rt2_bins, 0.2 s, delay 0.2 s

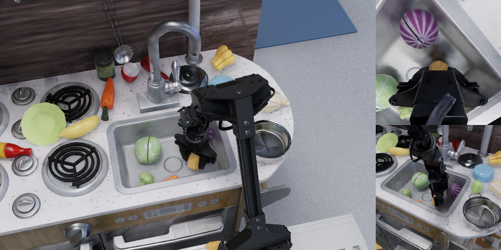R 301 32 -30, 5 -3 -100, -70 -72 -1, 30. Camera -253 166 862, 58 -12 -80, -21 -98 0

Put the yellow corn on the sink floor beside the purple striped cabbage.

0 129 128 124 128 126 130 135
